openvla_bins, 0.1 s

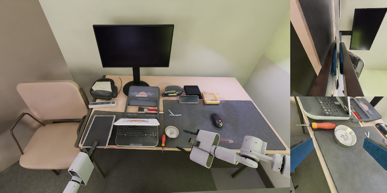R 212 246 784, -57 -1 82, 47 -83 31, 93. L -279 272 781, 21 -62 76, -1 -78 -63, 4. Base. Camera 788, 0 -73 -68

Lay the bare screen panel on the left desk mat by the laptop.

119 136 127 110 120 125 253 128 120 132 129 128 127 0 128 128 128
